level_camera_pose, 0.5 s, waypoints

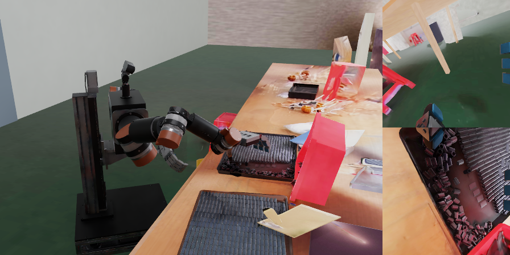R 254 764 1672, -3 100 3, -97 -2 -25, 142, tips -102 -33 150, -164 -200 127, -134 -218 125, -105 -237 123. L -103 1155 2498, 78 38 50, 51 7 -86, 144, tips -104 36 147, -157 204 127, -126 221 126, -95 234 127. Base. Head 0 24. Camera 854, 0 34 94, 100 0 0
R563691668497600503403498475142t500500500i500500500m500500500r500500500 L474789874578538550551507414144t500500500i500500500m500500500r500500500 B500500500 E500500

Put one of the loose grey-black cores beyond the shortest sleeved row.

R563691668497600503403498476142 Li500501500 B522499521
